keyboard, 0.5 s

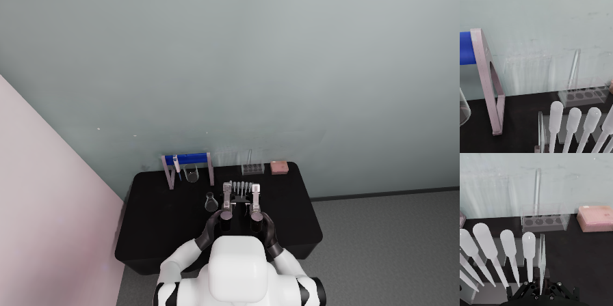R 131 1103 614, 2 41 91, 100 0 -3, 5. L -19 1102 618, 3 41 91, 100 -1 -3, 5. Camera 1251, -1 77 64, 100 1 0

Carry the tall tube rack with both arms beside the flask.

R> s2 z10 L> s1 z11
